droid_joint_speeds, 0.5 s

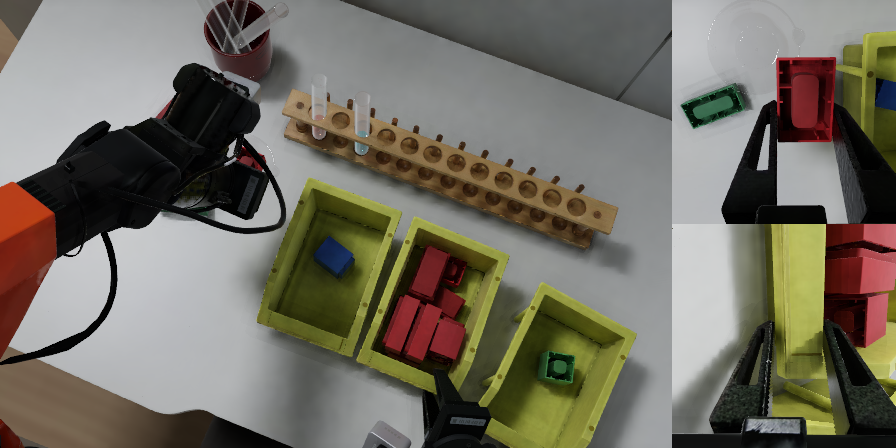R joints 46 124 -20 -73 -13 -62, 285 -44 43, 66 46 -59, 66 3 75, 27. L joints -14 109 -73 27 1 -12, 390 246 137, 39 -7 -92, 0 -100 8, 31. Camera 178 29 937, 25 12 -96, 42 -91 0

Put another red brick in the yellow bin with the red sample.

[0.00, 0.00, 0.00, 0.00, 0.00, 0.00, 0.86, -0.74, 0.35, -0.55, 0.24, 0.24, -0.58, 0.80]
